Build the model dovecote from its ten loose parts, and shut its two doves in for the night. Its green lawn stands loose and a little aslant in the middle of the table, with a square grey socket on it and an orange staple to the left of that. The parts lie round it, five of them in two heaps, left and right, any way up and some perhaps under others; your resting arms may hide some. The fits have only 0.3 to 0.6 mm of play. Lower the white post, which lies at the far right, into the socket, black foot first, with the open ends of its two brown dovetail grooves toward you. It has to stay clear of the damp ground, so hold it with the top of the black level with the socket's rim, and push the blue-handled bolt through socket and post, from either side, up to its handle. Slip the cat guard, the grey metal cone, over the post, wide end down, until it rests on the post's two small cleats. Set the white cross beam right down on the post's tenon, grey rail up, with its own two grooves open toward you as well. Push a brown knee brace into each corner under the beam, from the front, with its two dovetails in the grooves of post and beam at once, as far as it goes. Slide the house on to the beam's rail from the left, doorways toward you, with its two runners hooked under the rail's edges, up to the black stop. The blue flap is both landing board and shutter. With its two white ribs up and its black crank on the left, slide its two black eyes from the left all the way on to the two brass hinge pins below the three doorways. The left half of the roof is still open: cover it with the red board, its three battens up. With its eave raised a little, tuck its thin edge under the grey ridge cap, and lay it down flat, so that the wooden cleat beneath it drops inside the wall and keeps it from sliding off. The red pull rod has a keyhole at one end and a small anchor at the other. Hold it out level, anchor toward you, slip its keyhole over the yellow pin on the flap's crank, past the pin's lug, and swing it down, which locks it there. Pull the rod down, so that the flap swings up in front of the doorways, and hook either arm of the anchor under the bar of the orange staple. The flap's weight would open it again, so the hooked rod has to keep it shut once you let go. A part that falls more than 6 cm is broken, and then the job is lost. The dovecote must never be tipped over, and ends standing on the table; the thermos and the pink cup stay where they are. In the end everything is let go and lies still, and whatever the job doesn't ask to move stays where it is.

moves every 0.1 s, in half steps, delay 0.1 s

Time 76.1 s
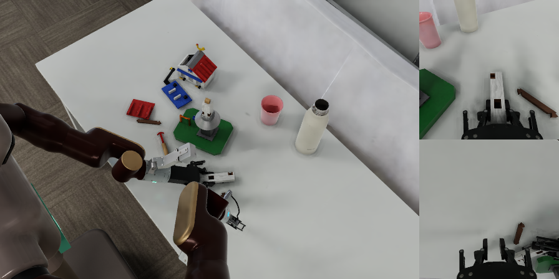C561 R507794355520594526420501559022e489695267 L497801386586550509510501400024e366760411

L500500500500500500476
L500500500500500500476
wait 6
R502490504506508505510 L500488500
R503480505513516510510 L500474500503502500490
R508468509518520512506 L503464500508504496490
R508464512523522513500 L504464501511504493490
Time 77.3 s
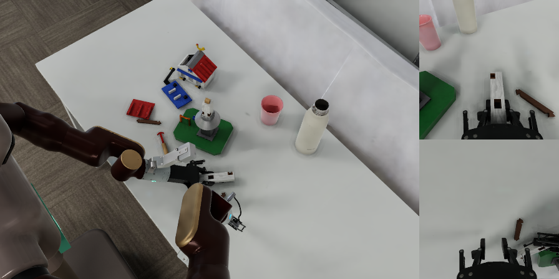C561 R508791355517593531426491567031e489695264 L497797386586550509508503400024e367760412

R508462512524524514500 L504470498517508491490
R506462512522524515500 L504472495525510491490
R506460512522526515500 L505474491529512490490
R507458513524526514500 L506474489533514488490
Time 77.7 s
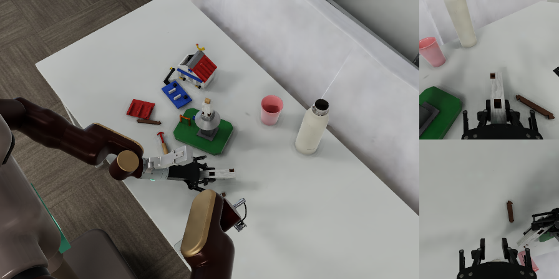C561 R509784357514589543441472576031e486695256 L498792385590542511503520402024e367758415

R508460512526526515500 L505480494533514488490
R507460511525526517500 L505480494530514488490
R507464508523524516500 L505482494531514489490
R505466509522522515500 L505480494534514489490
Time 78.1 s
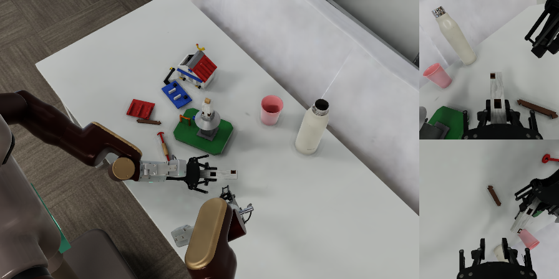C561 R511776359514581556461452579031e483696250 L499787384594532510496542410024e369755418

R504466508520524516500 L505480494534514489490
R505462509523526516500 L504480495536512490490
R505462509523526516500 L504480495535510492490
R505464509523526516500 L507482495533510493490
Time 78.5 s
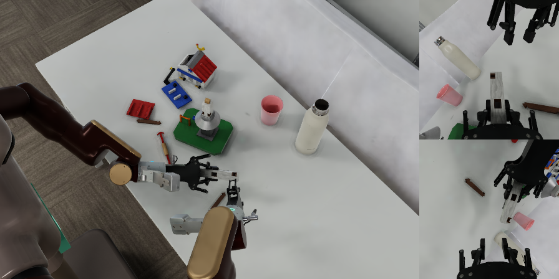C561 R513768361516573566482436575031e480696245 L500783382597522509492564424024e371751422

R504462511525526517500 L507480495535510492490
R504464508525524517500 L505480497536512490490e510486510
R505464509523524516500 L504480495536510493490e510486510
R505464509523526516500 L504482498538508494490
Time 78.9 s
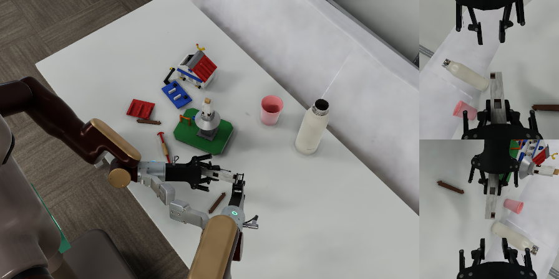C561 R515761363522563575505423564031e477697241 L501779382599515506491582444024e374748424

R503464510522524515500 L506478492536508493490
R502470507519520515500 L506480492533508493490
R502472507517518514500 L506480489535508495490
R502474507517518511500 L506478492538506494490
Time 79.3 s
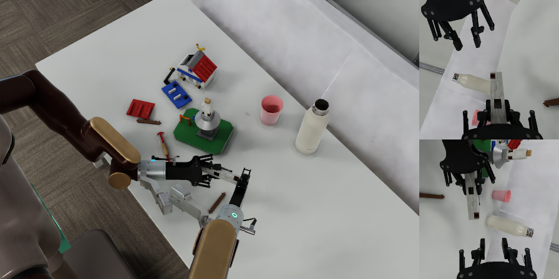C561 R517754364529554579523416549031e475698239 L502775381599509504493594468024e378744426

R498484506509510505500 L506476489536506493490
R496496502 L506476489536506493490
L506478489538504494490
L506476489538504494490
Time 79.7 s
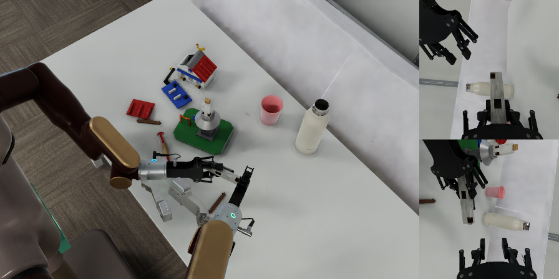C561 R517752365531552580526415545031e475698238 L503771380600504503496600495024e382739428

L506476487536504493490
L504478488533502493490
L504480488536500493490
L506478489539498493490
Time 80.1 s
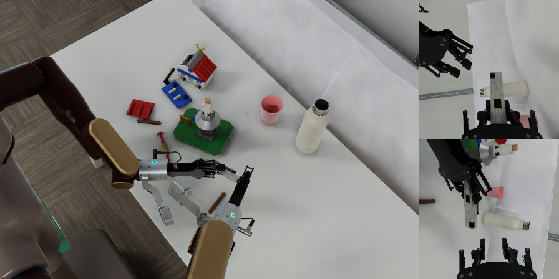C561 R516752365531552580526415545031e475698238 L504767378600498503501598522024e388733428

L506476489539498493490
L506476489537500491490e528476494
L506478492536500493490e525478491
L505482494533496493490
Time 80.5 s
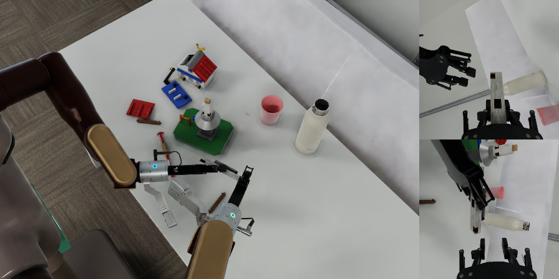C561 R516752365531552580526415545031e475698238 L505763377600493504505588548024e395727426

L506476489536496490490
L507476488539496490490
L507476491539494490490
L504482498530492491490
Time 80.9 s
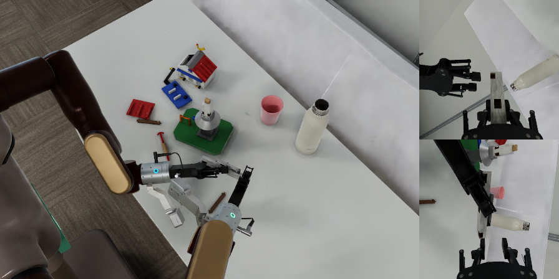C561 R516752365531552580526415545031e475698238 L507757375599484504509570570024e399725424

L503490500518494494490
L502490497517496495490e499512494
L502488494521496493490e503508492
L502490497518494494490
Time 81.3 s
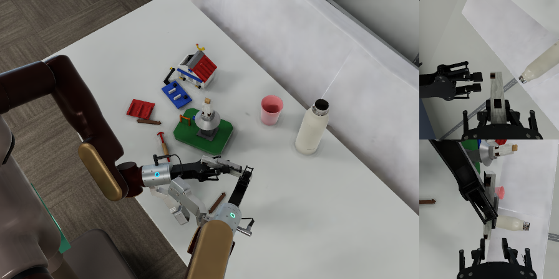C561 R516752365531552580526415545031e475698238 L507755374598479505509559581024e399727423

L502490494518496494490
L503486492521496493490
L504490495515496497490
L504494495507500498490e490514503
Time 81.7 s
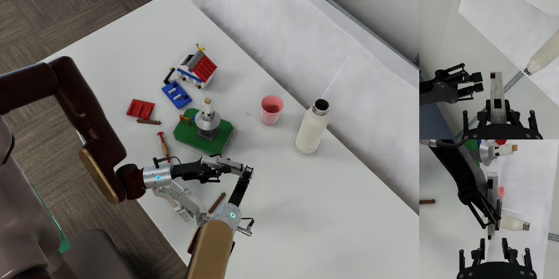C561 R516752365531552580526415545031e475698238 L508753374596474506507548587024e401726421

Le485518506
L498504506
hold
hold
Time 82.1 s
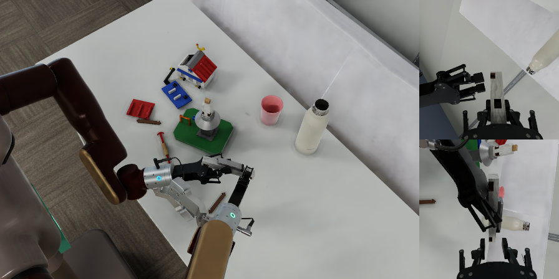C561 R516752365531552580526415545031e475698239 L508752373596474505508547588024e400728421

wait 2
R504508511500500503500
R509516520
R509514517
R507512513
R507512513500500503500
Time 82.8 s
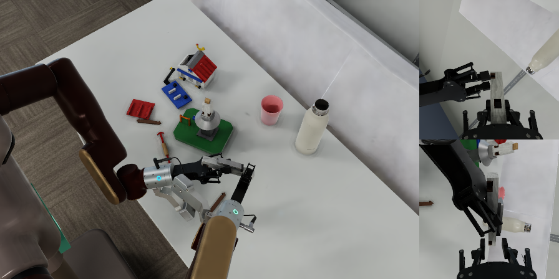C561 R518754368531552580527415545031e478698242 L508752373596474505508547588024e400728421

R507514513
R505512509
R503510510
R501510511
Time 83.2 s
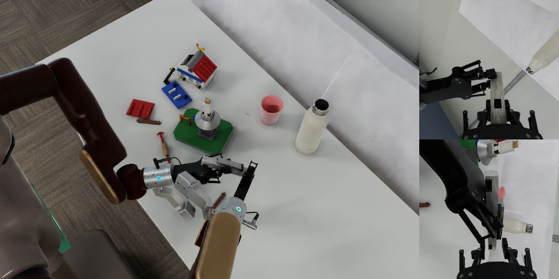C561 R519756370530552580528415544031e479698244 L508752373596474505508547588024e400728421

R503510510
R502510507500500500491
R502508504500500500491
R500506503500500500490
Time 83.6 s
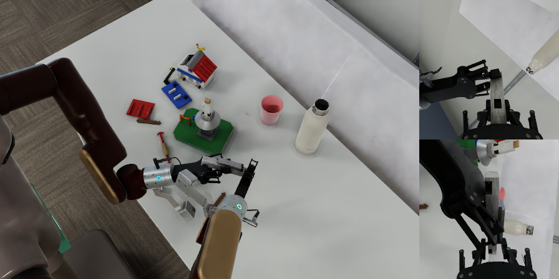C561 R520757372530552580528415544024e480699245 L508752373596474505508547588024e400728421

R502504501500500500494
R502506501499500502478
R500504500497500500481
R502502501498500499486
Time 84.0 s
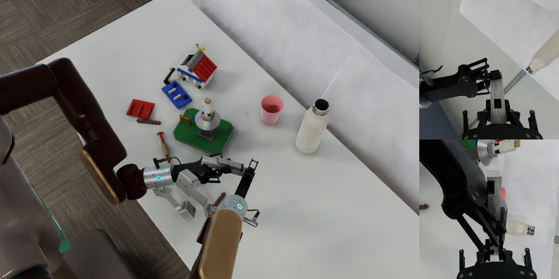C561 R520757372530552580529415544014e481699246 L508752373596474505508547588024e400728421

R500502500500500500486
R500500500500500500486
hold
hold
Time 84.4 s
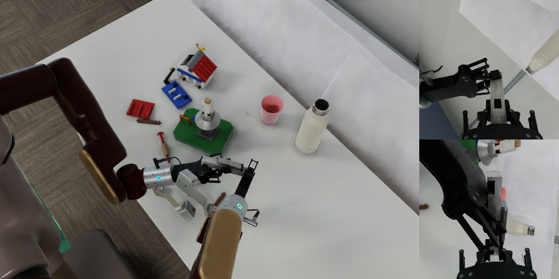C561 R520757372530552580529415544014e481699246 L508752373596474505508547588024e400728421

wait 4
L500500500500500500514
L500500500500500500513
L498500499500500500511e478524505
Le472534506
L498504506
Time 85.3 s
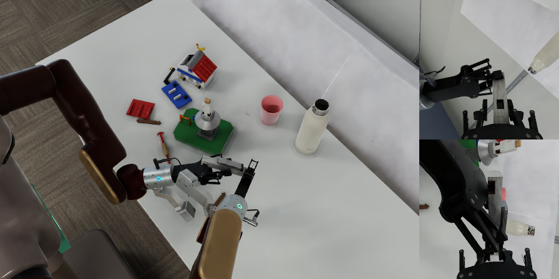C561 R520757372530552580529415545014e481699246 L508753373596474505508547588036e398730421

L499498502
hold
hold
hold
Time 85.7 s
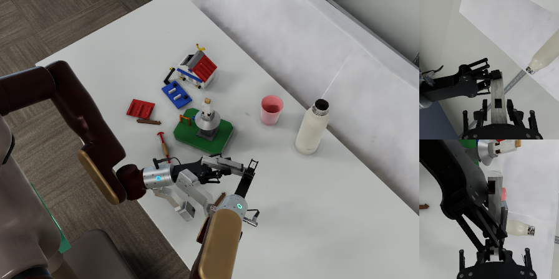C561 R520757372530552580529415545014e481699246 L507752373596474505508547588036e397731422

hold
hold
hold
hold
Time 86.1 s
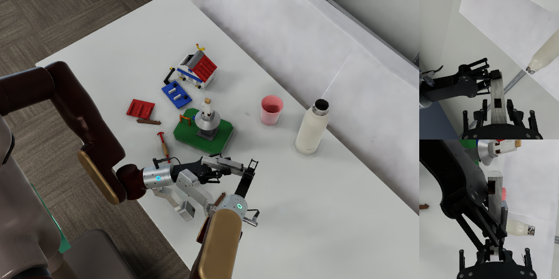C561 R520757372530552580529415545014e481699246 L507752373596474505508547588036e396733422

L490506497
L479514494
L469524494e465538503
L465526493496500502500e453550501
L463526499487498500500
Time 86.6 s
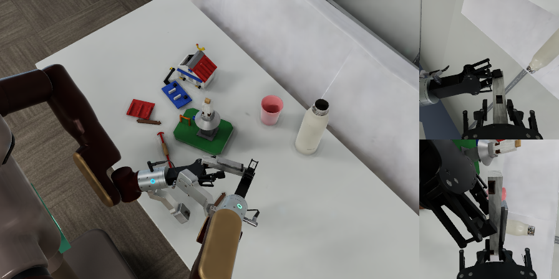C561 R520757372530552580529415545014e481699246 L502756372596474505509547588036e392737422

L462520496482500496500
L463518499475502496500e452550490
L462518500469502494500e440558486
R508484522502502497490 L461518507464500494500
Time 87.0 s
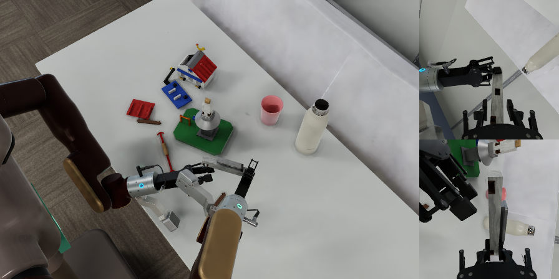C561 R520757372530552580529415545014e481699247 L494759371595470508513561578036e383746420

R518466542507504495490 L461514507462502493500
R521452555508504493490 L465510505465502493500e440548476
R525450555508504493490 L467514507469500494500e434552468
R518460545507502495490 L474512507475500496500
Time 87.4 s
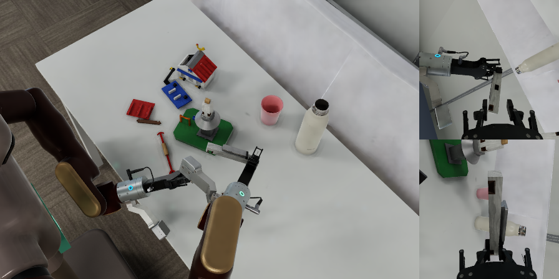C561 R524750381534547581527412540014e484698252 L487760372594467513518577561036e373755416

R518460545507502495490 L478510505477500497500
R519456551507504495490 L476506504475500496500
R521450557508504493490 L475510503475500496500e436540455
R513468536507502495490 L485508503484500498500e445534457
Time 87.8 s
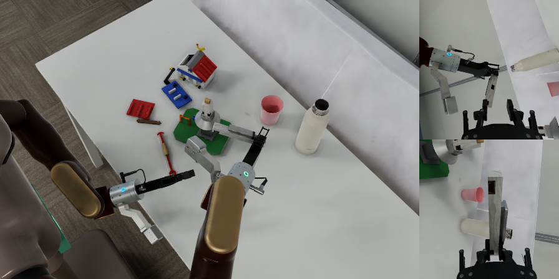C561 R528742391538543582524410535014e487697260 L482761372593466517522585547036e364761411

R507472539508504493490 L483514512481498498500
R509468553509508492490 L480506512475500493500
R501470557509504495490 L479510507475500496500e454522458
R495476557511506493490e511522547 L483508509474502495500e453520453
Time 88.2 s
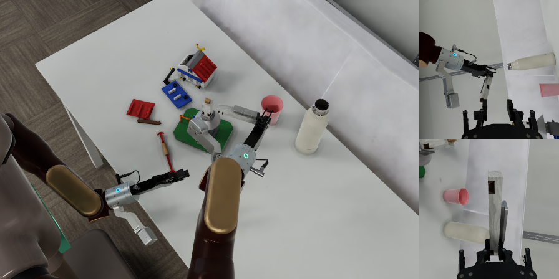C561 R529735400543535583521407529014e490698268 L478763374592466522525591534036e355766403

R493480563514510488490e511530557 L483510515469502494500
R484488559512506492490 L488510516475500496500
R475504551512506492490 L489508514474500495500
R465506554517510488490 L488508518468500492500
